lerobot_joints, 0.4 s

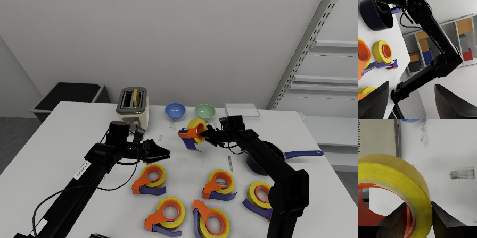R joints 15 117 96 -26 -42 45, 474 -68 128, 37 77 -51, -1 -55 -84, 27. L joints -12 74 72 -34 70 -34, 263 86 278, 5 -98 -21, -29 -21 93, 50. Camera -65 38 802, 70 2 -72, 4 -100 2
{"right_j1.pos": 15.3, "right_j2.pos": 116.6, "right_j3.pos": 96.2, "right_j4.pos": -26.0, "right_j5.pos": -41.7, "right_j6.pos": 44.6, "right_grip.pos": 30, "left_j1.pos": -12.0, "left_j2.pos": 74.0, "left_j3.pos": 72.1, "left_j4.pos": -33.9, "left_j5.pos": 70.3, "left_j6.pos": -34.3, "left_grip.pos": 57}

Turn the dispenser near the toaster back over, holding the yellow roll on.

{"right_j1.pos": 13.4, "right_j2.pos": 121.8, "right_j3.pos": 110.6, "right_j4.pos": -45.1, "right_j5.pos": -33.7, "right_j6.pos": 52.4, "right_grip.pos": 0, "left_j1.pos": -11.6, "left_j2.pos": 73.7, "left_j3.pos": 72.0, "left_j4.pos": -37.8, "left_j5.pos": 66.0, "left_j6.pos": -25.8, "left_grip.pos": 56}
